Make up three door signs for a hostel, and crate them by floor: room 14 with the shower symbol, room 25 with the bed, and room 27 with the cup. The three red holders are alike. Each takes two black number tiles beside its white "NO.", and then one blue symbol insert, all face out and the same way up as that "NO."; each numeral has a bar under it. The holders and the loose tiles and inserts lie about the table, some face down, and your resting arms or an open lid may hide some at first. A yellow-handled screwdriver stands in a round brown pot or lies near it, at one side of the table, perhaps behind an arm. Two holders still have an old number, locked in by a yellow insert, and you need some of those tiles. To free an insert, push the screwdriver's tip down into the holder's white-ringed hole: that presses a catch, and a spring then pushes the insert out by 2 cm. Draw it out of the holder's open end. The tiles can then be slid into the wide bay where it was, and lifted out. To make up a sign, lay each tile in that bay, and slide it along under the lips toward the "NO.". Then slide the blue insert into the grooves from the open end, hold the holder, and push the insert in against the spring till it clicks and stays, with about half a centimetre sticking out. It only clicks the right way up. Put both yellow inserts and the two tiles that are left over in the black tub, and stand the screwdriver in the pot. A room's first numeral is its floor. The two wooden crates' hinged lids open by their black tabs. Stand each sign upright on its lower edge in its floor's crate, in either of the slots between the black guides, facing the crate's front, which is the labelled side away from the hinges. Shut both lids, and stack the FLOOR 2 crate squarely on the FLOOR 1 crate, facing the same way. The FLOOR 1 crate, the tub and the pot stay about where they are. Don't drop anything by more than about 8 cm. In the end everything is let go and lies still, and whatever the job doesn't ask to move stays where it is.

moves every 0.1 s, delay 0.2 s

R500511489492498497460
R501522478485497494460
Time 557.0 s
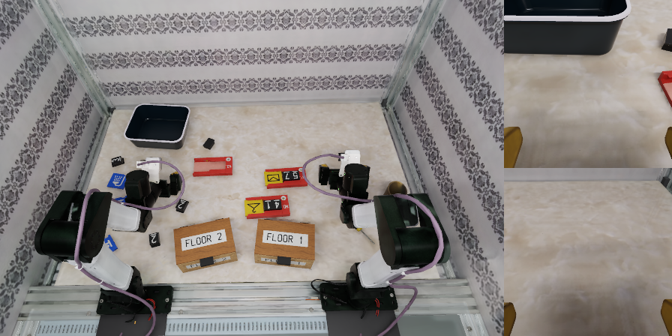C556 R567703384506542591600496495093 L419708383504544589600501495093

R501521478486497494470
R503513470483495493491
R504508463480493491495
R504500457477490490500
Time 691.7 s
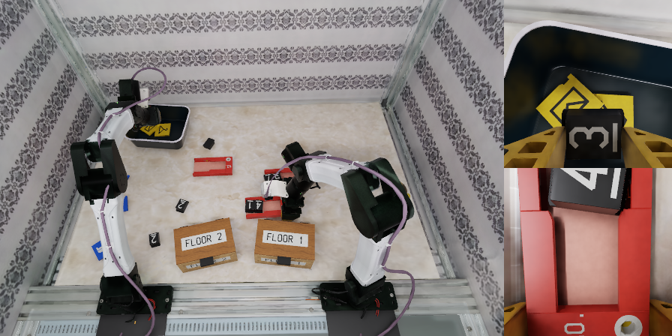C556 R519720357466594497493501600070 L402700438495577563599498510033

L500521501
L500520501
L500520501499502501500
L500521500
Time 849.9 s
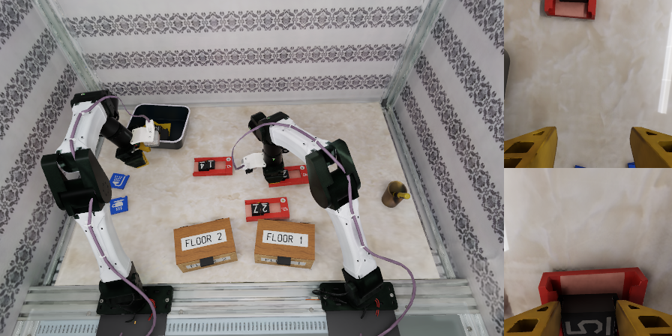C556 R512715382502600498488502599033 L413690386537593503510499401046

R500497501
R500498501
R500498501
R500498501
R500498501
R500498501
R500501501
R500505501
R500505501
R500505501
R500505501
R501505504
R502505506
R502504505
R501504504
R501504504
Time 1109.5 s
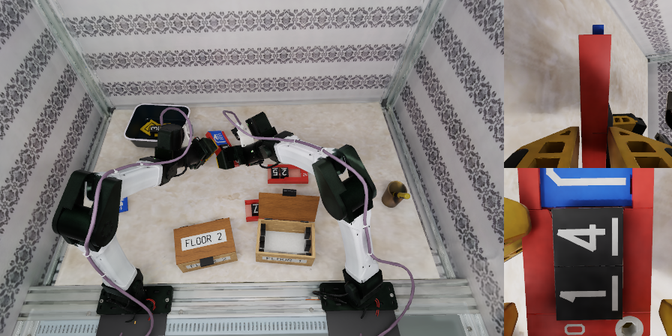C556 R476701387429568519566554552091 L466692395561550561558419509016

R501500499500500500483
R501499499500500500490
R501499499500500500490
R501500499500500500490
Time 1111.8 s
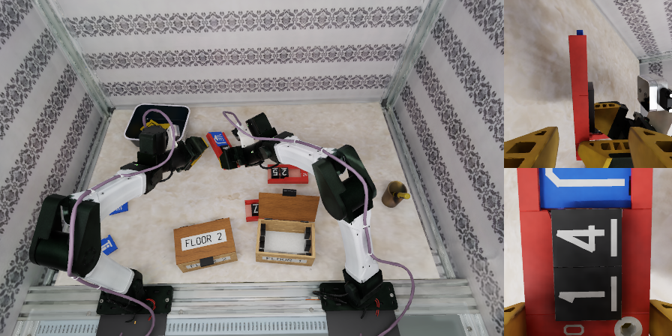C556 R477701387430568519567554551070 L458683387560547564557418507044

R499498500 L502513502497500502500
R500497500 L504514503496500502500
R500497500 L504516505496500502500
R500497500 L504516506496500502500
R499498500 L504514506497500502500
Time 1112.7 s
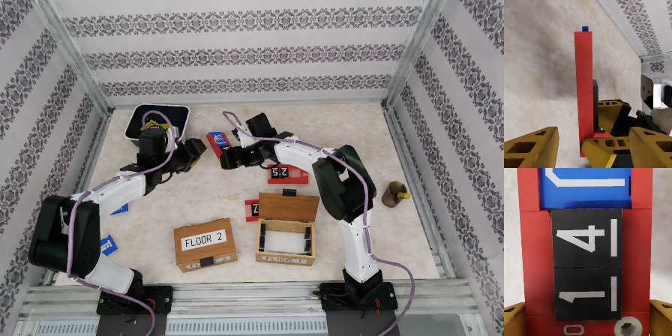C556 R477701387430568519567554551070 L458685387560548564557418508044

R499498501 L502506505
R499497500 L501502505
R499498500 L501497505
R500498501 L500495504
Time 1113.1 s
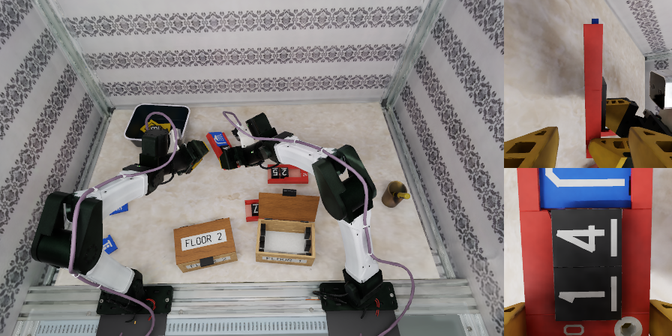C556 R477701387430568519567554551070 L459688387560550562558419510044

R500498501 L500497502
R500498500
R500498500
R500498500
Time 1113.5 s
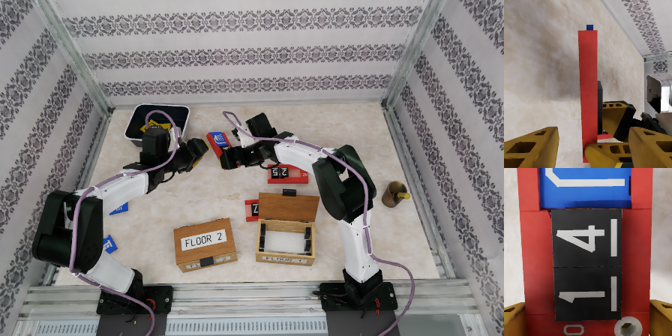C556 R477701387430568519567554551070 L459686388560550563558419508044

R500498500 L505503505
R500498500 L509506510500499499500
R499498500 L513510513499499499500
R500498500 L513510512
L510507510498499498500
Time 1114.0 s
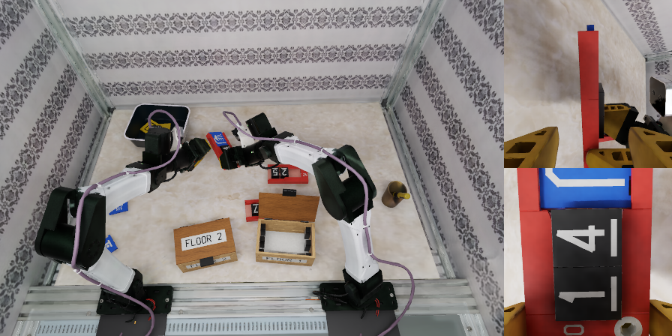C556 R477701387430568519567554551070 L461689390560550562559420508044

L508504509499499497500
L505502507499498497500
L505503506498498497500
L506503505498499498500
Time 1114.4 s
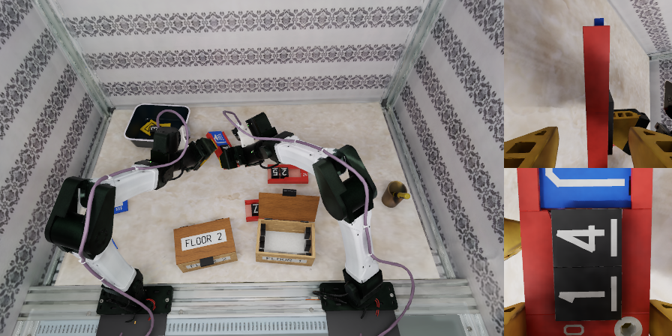C556 R477701387429568520566554552070 L464692392560551562559420508044

L506504505498499498500
L506505505
L505505504498498498500
L503503503498498498500
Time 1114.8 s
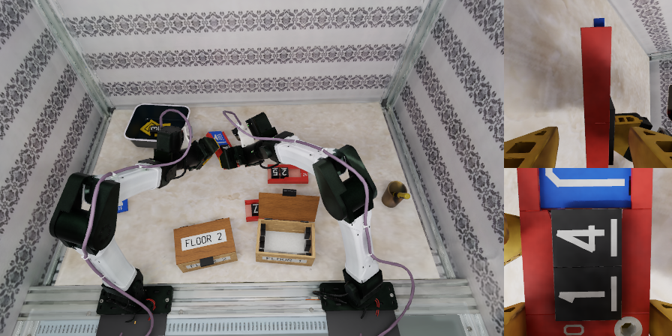C556 R477701387429568520566554552070 L466693394560551561559420508044

L501500502498498498500
L500499502498498498500
L500499502498498498500
L500501501498498498500
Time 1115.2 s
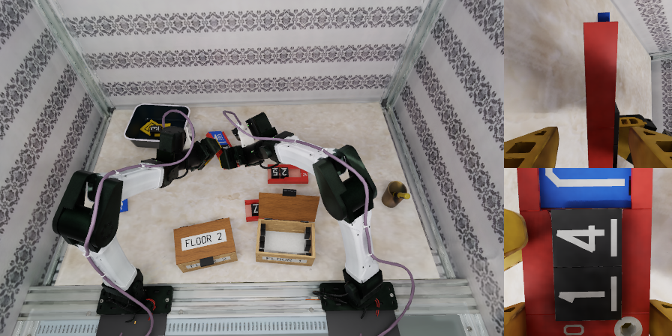C556 R477701387429568520566554552070 L467694394560551561560420508044

hold
L500502500
hold
hold
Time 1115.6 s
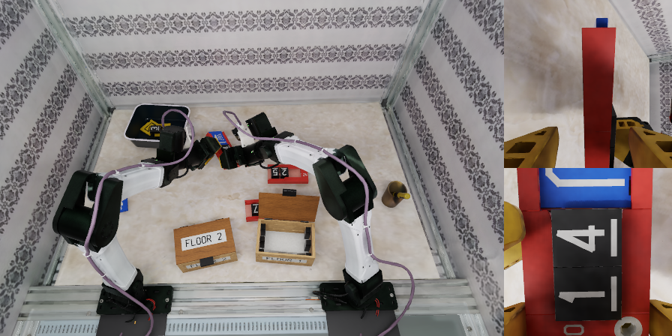C556 R477701387429568520567554552070 L467694394560551562558419510044

hold
L500501500500501500464
L500501500500501500464
L500500499500501500482
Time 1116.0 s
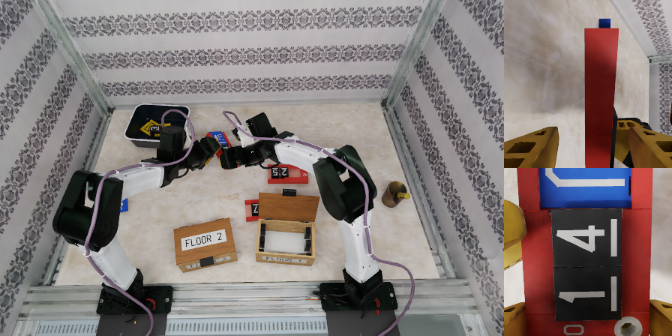C556 R477701387430568520567554552070 L467694394560551562558419511026

L498501499500500501493
L498501499500500501493
L498501499500500501493
L498501500
L498501499
R499500501500500500522 L498501499
R499500501500500500522 L499501499
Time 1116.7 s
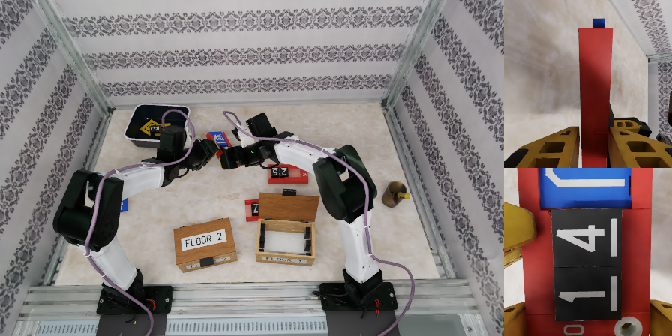C556 R477701387430568520567554552070 L467693395561550562557419510016

R499500500500500500515
hold
R501502499 L501498501
R501502499 L501497501
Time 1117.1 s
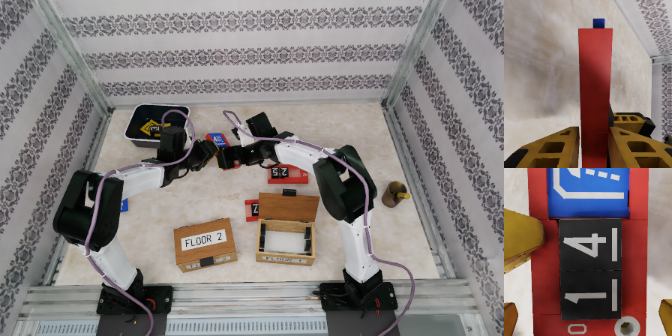C556 R476700387429567521566554552091 L466694394559552561559420512016

R509499495497500499500 L501497501
R517495492496499498500 L501498501
R524488489496499498500 L501497500
R529487487495499497500 L501497501
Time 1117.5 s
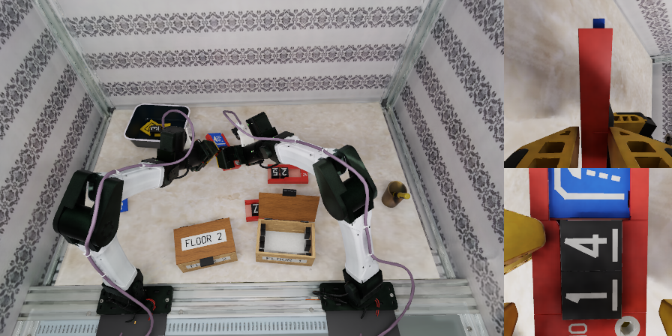C556 R477699387429567520566554553091 L466694394559552561559420511016

R530491485494500497500 L501498501
R525501484493499496500 L501498501
R521509485492500496500 L501498500
R518512488491501496500 L501498500
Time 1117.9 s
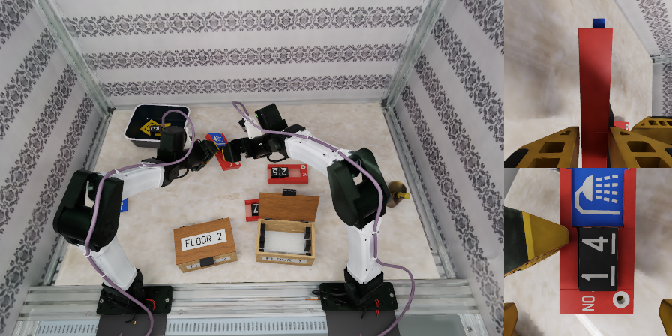C556 R483689387428565523565554554091 L466694394559552561559420511016

R516513489492502496500
R510515491493501497500
R505516491493500497500
R501519492493500497500
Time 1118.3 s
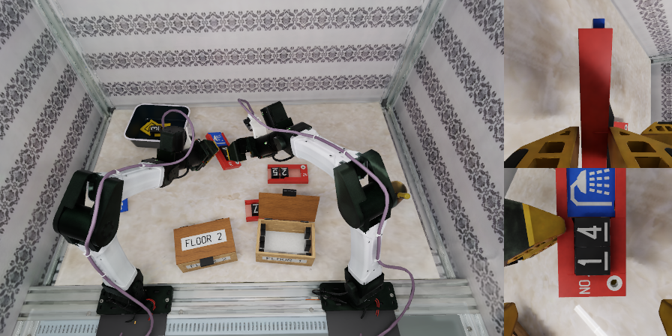C556 R486688386428566522566554552091 L466694395559551562559420510016

R499521492494500497500
R497522493494500497500
R498523494494500497500
R498523494494500497500
R499523494494500497500
R499523494494500497500
R499523494494500497500
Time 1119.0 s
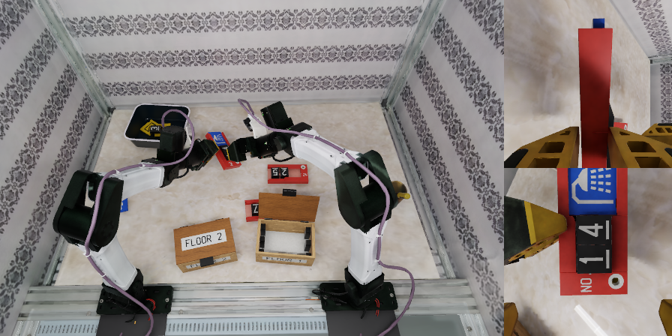C556 R486688386428566522566554553091 L466694395559551562559420510016

R499523495494500497500
R500521496494501497500
R501517498495501498500
R502510499497501499500
R501503500
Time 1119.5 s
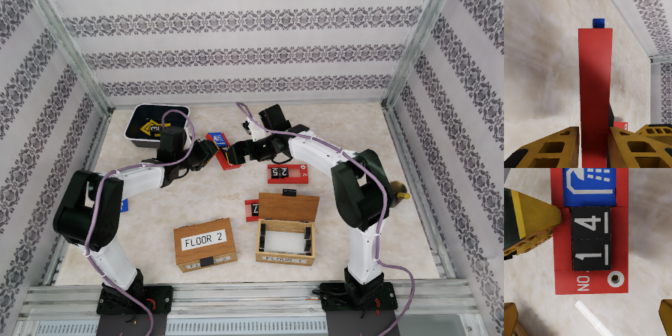C556 R485692385429568519567555551091 L467694394560551562558420510016

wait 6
R494502504502500501500
R487504508504500502500
R483509508503499502500
R481511507503499502500
